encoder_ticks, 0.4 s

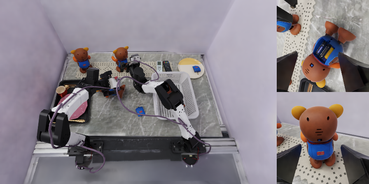R joints 37 140 91 57 13 4, 553 73 146, 90 41 14, 42 -90 -9, 85. L joints -15 81 53 -14 28 61, 363 161 142, 52 -62 -59, -84 -23 -50, 86. Camera -171 12 948, 51 -2 -86, -2 -100 2
2470,3635,3081,2694,2196,2089,85,1882,2969,2649,1887,2368,2743,86

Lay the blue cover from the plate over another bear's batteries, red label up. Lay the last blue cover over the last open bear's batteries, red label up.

2427,3493,2998,2480,2167,2108,86,1787,3045,2777,1647,2404,2942,86
